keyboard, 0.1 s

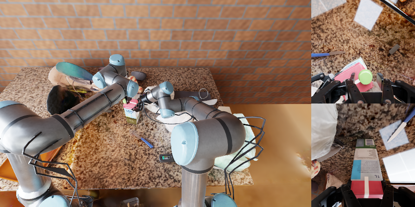R -128 817 663, -66 73 17, -25 1 -97, 64. L -188 777 678, 0 100 0, -71 0 71, 55. Camera 998, 1 77 64, 100 -2 0

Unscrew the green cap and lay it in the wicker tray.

R> x34 L> x14
